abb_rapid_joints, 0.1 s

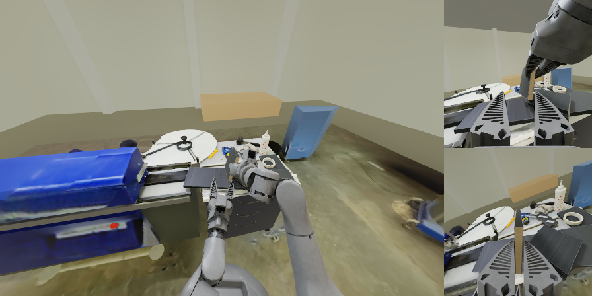R joints -54 2 -16 -135 51 -64 -52, 574 -30 209, 82 19 -55, 2 -95 -30, 20. L joints 85 -3 26 -108 21 -9 21, 497 27 166, 100 -7 -3, -7 -99 -9, 79. Base. Camera 55 23 682, 82 2 -57, 3 -100 1
T_ROB_R: MoveAbsJ [-54.1,2.0,-15.8,-135.2,51.2,-64.4,-52.4], vmax, fine, tool0;
T_ROB_R: g_MoveTo 20.5;
T_ROB_L: MoveAbsJ [84.9,-2.6,25.6,-108.3,20.9,-9.2,20.8], vmax, fine, tool0;
T_ROB_L: g_MoveTo 78.8;
Set_base [0.0,0.0,0.0];

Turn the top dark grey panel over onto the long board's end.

T_ROB_R: MoveAbsJ [-49.7,5.2,-24.0,-132.5,45.1,-67.0,-60.4], vmax, fine, tool0;
T_ROB_R: g_MoveTo 0.0;
T_ROB_L: MoveAbsJ [82.7,-4.6,27.0,-104.5,22.7,-10.2,23.8], vmax, fine, tool0;
T_ROB_L: g_MoveTo 64.0;
Set_base [-0.1,-0.1,0.0];
